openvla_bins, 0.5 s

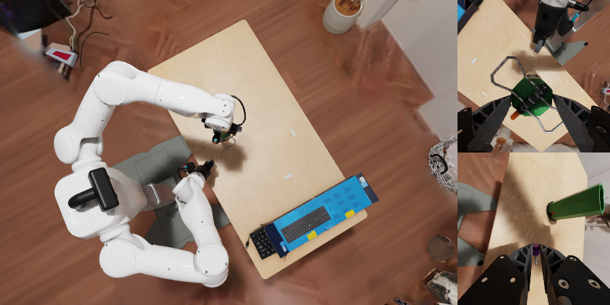R -79 51 1326, 31 -43 85, 59 -61 -53, 12. L -25 -91 1124, -1 14 99, -96 -26 3, 70. Camera 1407, 0 -14 -99

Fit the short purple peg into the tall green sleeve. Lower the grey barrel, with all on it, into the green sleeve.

107 91 129 144 140 112 0 126 110 120 126 124 97 170
